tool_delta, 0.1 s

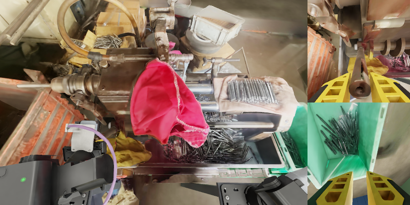R 779 624 202, 29 95 -11, 96 -29 5, 18. L -189 457 103, -2 74 67, 100 5 -3, 26. Camera 539, -1 88 48, 100 1 0

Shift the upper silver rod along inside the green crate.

R474489512507494501499 L500500500500500500474
